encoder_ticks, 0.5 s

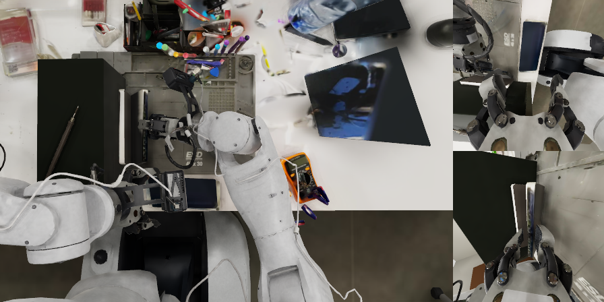R joints -72 -68 65 -83 -6 5 62, 380 -23 58, 14 85 -50, 0 -51 -86, 23. L joints 16 -70 5 -119 27 16 -68, 225 -60 150, 5 -33 -94, -99 -13 0, 89. Camera 288 -202 861, 4 -1 -100, 1 -100 1
1228,1270,2789,1104,1976,2108,2755,23,2228,1257,2106,697,2356,2230,1273,89

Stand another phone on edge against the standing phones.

1233,1244,2771,1083,1960,2142,2741,23,2215,1256,2116,697,2343,2238,1285,90
